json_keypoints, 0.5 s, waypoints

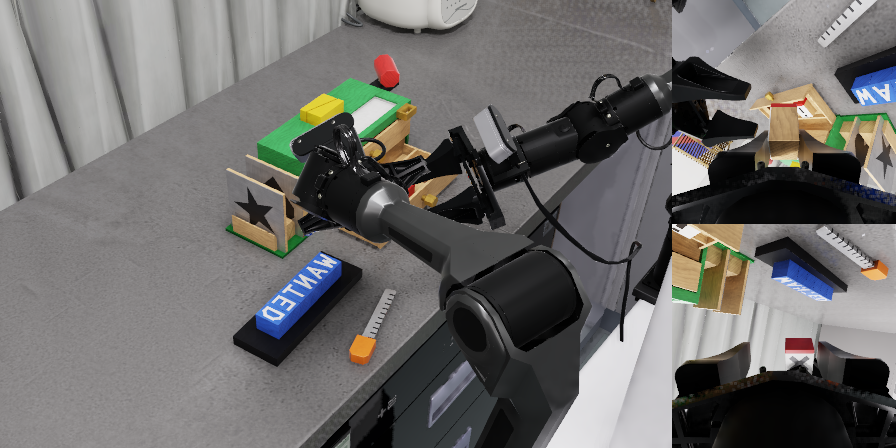R 271 6 148, 63 70 -33, -78 60 -18, 65. L 296 78 169, 25 -72 -65, 60 64 -48, 25. Camera -188 752 806, 49 -60 -63, -78 -63 0
{"right": {"points": [196.1, -78.4, 187.7, 304.2, -19.4, 155.4, 238.3, 31.8, 140.0]}, "left": {"points": [266.5, 164.0, 247.1, 309.8, 92.2, 158.3, 282.7, 63.1, 180.3]}}

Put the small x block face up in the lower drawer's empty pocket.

{"right": {"points": [195.9, -63.0, 197.1, 302.0, 3.6, 174.5, 234.1, 52.4, 159.2]}, "left": {"points": [271.8, 163.5, 244.9, 308.0, 83.4, 162.6, 296.4, 70.5, 172.5]}}
